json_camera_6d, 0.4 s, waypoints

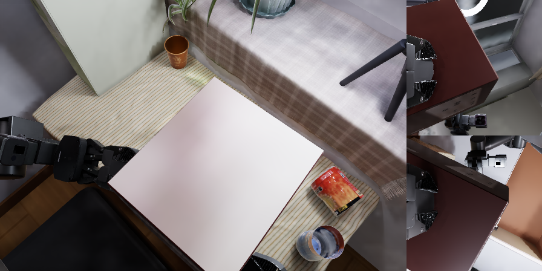R 66 190 436, -58 -73 37, 73 -66 -16, 0. L -105 61 489, 91 13 -40, -18 98 -10, 0. Camera 768, 0 -41 -91
{"right": {"position": [0.066, 0.190, 0.436], "rotation": [-0.362, -0.174, -0.916, 0.732, -0.661, -0.164], "gripper": 0.000}, "left": {"position": [-0.105, 0.061, 0.489], "rotation": [-0.378, -0.167, -0.910, -0.183, 0.978, -0.103], "gripper": 0.000}}

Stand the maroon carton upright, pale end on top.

{"right": {"position": [0.056, 0.198, 0.439], "rotation": [-0.360, -0.160, -0.919, 0.729, -0.664, -0.169], "gripper": 0.000}, "left": {"position": [-0.110, 0.074, 0.490], "rotation": [-0.382, -0.157, -0.911, -0.183, 0.979, -0.091], "gripper": 0.000}}
